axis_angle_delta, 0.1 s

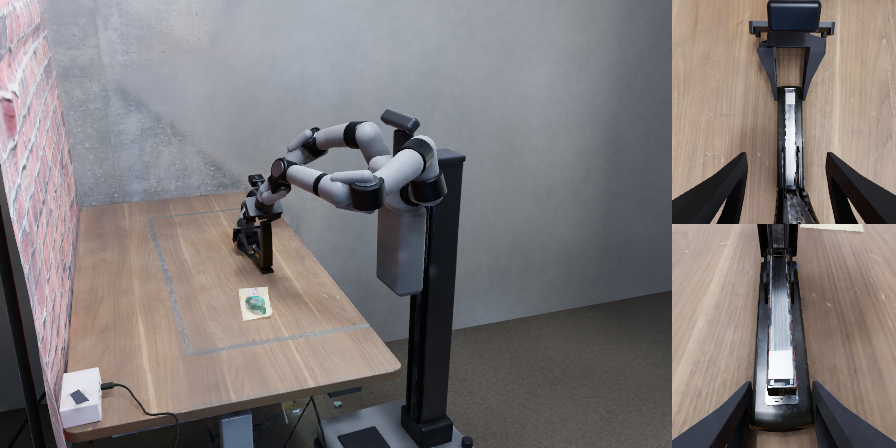R 433 -236 15, 1 87 -49, 100 -1 0, 38. L 438 -140 158, 0 -63 -78, -100 -1 0, 51. Base. Camera 929 1644 819, -36 -87 -34, -92 38 0

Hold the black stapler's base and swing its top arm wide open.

right position: 0.0 0.0 0.0; rotation: 0.76 -0.51 0.41 0.1; gripper: 2.6
left position: -1.2 -1.6 0.6; rotation: 1.00 -0.01 -0.02 8.2; gripper: 5.2
